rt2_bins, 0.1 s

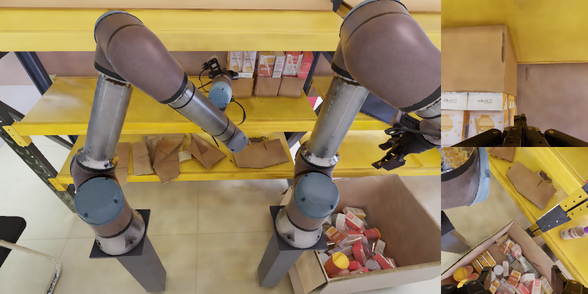R 130 -549 109, 33 13 -94, 78 -60 19, 75. L 613 -71 151, 97 -11 -22, 11 99 0, 1. Camera -334 -3 660, 68 -4 -73, -4 -100 2

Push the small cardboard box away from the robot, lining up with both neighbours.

0 128 128 128 128 128 128 34 120 118 118 129 134 132 255
